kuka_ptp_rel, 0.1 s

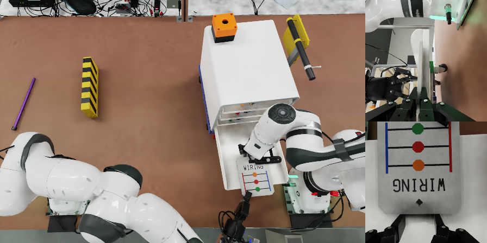R joints 94 -36 -37 -172 -22 136 -105, 102 -265 123, -13 -2 -99, -9 100 -1, 49. L joints -101 70 -25 -71 112 79 -45, -65 -237 116, 88 -47 -1, -1 0 -100, 7. Camera -98 20 1039, 36 0 -93, -1 -100 -1

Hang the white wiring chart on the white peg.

R: GRIP(49.7)
L: GRIP(0.2)
